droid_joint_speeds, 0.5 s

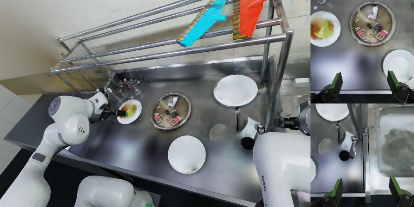R joints -3 -64 -7 -161 -3 125 -7, 346 -356 402, 48 1 -88, 2 -100 0, 88. L joints 6 -63 6 -160 1 125 9, 347 370 409, 49 1 -87, 3 -100 1, 87. Camera 0 -205 959, 53 49 -69, 30 -87 -39

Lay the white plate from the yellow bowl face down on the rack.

[0.00, 0.00, 0.00, 0.00, 0.00, 0.00, 0.00, 0.00, 0.04, 0.40, 0.15, 0.19, -0.02, 0.07, -0.06, 0.57]
